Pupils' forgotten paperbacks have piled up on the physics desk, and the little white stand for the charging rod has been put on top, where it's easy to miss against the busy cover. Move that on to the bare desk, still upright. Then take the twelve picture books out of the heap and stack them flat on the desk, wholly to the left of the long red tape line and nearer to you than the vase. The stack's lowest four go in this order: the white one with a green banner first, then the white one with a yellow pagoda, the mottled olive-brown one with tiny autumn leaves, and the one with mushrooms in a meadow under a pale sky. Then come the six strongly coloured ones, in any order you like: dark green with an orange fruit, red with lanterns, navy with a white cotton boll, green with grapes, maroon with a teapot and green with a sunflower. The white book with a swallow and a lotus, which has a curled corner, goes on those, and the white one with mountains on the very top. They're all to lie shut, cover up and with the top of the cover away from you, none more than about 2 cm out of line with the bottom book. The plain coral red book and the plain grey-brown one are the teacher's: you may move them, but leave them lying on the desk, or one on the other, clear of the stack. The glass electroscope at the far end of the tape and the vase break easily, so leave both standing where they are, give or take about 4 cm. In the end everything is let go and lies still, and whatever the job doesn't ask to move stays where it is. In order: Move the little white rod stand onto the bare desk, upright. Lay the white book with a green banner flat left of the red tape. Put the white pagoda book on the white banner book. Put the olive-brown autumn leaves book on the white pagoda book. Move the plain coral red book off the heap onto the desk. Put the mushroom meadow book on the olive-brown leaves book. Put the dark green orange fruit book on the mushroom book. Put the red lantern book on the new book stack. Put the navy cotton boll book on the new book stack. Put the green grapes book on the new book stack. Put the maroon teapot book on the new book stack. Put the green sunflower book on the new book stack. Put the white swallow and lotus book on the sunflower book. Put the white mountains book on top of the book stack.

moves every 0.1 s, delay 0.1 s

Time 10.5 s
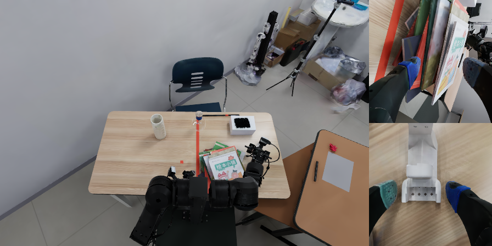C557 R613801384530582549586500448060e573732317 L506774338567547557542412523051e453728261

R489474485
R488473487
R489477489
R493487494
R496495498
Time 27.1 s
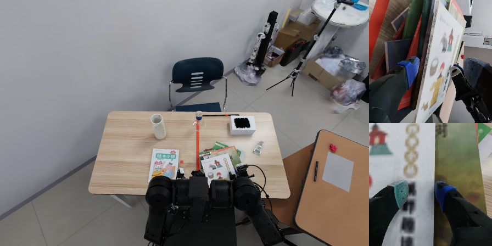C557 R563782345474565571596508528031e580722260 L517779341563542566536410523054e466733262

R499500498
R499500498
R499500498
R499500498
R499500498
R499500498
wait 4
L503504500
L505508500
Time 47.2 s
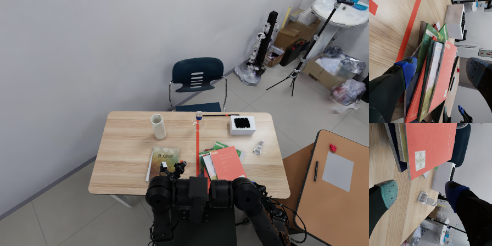C557 R583779325461540583483408537055e579717256 L495774351558539572533408522057e473735263

R502499501 L501503496499500501494
R501499502 L500503497
L501503497
R501499502 L501502498
L501502498
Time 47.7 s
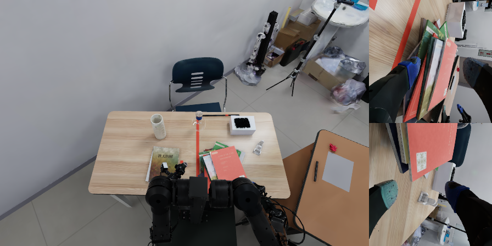C557 R583779325461540583484408537055e577719256 L495774350557539572534409523052e472734262

L501503498
L501503498
L501502498
L501502498
L501503498
L501503498
R499503503503499501500 L501502498
R499506507505500502500 L501502498
R497509513505501503500 L501503498
R495509516505501504500 L501503498
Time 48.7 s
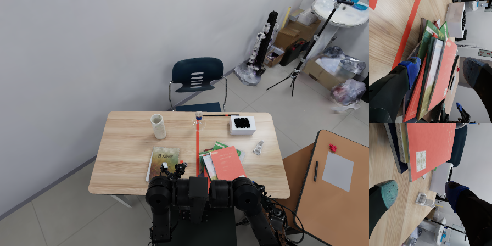C557 R583781328460536585484407532055e577722259 L495774350557539572534409523052e472734262

R493506518504500503500e488520513 L501502498
R492503518e486517508 L501502498
R493501517 L501503498
R493500515 L501503498
R495500511501500500493 L501502498
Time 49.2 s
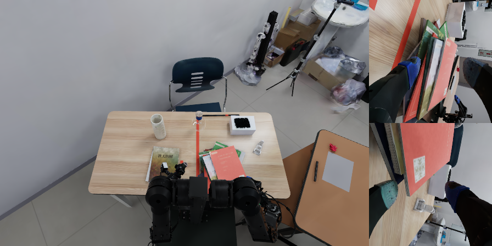C557 R581783335460533586487406530055e573729263 L495774350557539572534409523052e472734262

R495501507501500500493 L501502498
R498504502501500500479e492507504 L501503498
R499506499501500501482e492508505 L501503498
R500505499501501501474 L501502498
R502506497500501500482 L501502498
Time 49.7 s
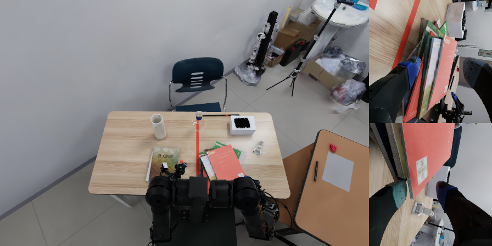C557 R580784336460531586487405529027e571731265 L495774350557539572534409523052e472734262

R501504498500500500482 L501503498
R500503499500500500490 L501503498
R500497500501500501492e494503501 L501502498
R500493501502500501495e493503499 L501502498
R499483501504501502490 L501503498
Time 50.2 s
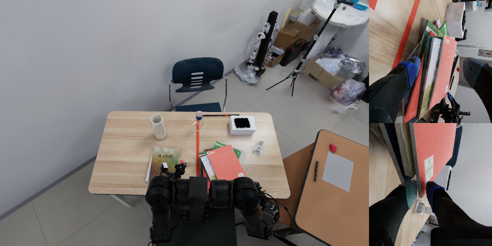C557 R580785336459531586488405528010e570732265 L495774350557539572534409523052e472734262

R500475502506501503491 L501503498
R503467499508502504492 L501502498
R505463498508504503493 L501502498
R517466494505508502495e490493485 L501503498
R526470491504510502500e491493487 L501503498
